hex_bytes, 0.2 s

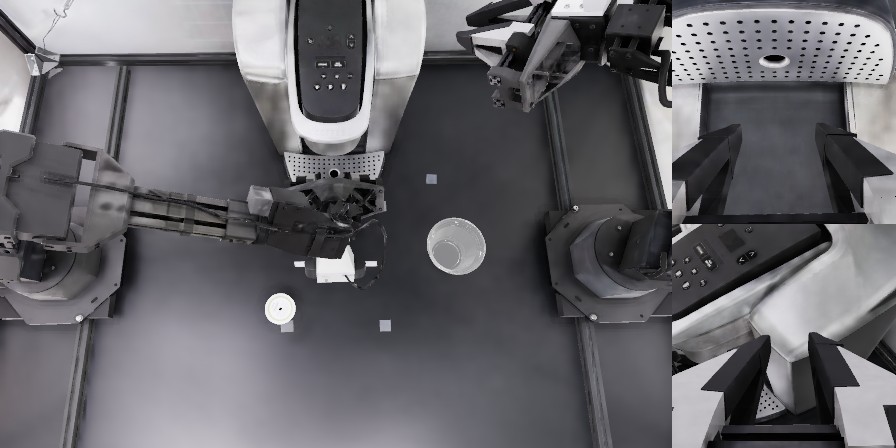R 144 401 330, -74 47 49, 55 0 84, 21. L -10 686 283, -2 73 68, -100 0 -2, 41. Camera 785, -1 96 28, 100 1 0

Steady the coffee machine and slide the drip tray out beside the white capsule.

807815852802805800A277F27FB838800800800583
